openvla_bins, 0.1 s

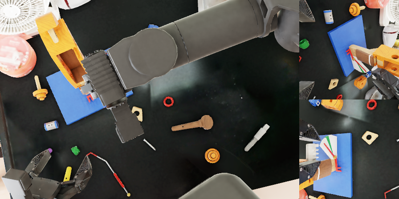R -114 -44 815, -13 -6 99, -90 43 -9, 41. L -198 129 850, 29 -64 71, 95 9 -30, 108. Camera 928, 0 -18 -98

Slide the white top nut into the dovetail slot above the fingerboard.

125 130 128 128 128 128 0 128 128 128 128 128 128 255
